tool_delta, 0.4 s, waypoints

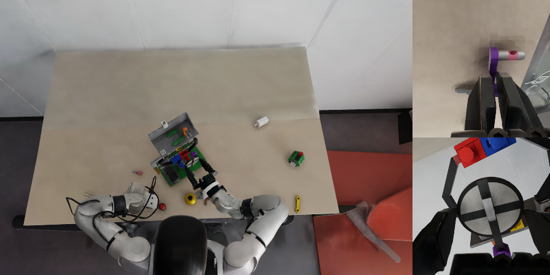R -36 950 287, -58 3 81, -75 -41 -52, 63. L -286 1073 156, -34 92 -18, -5 -20 -98, 5. Camera 1092, 1 92 38, 100 -1 0

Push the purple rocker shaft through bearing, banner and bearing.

R500500528500500498459 L494505463503508498495
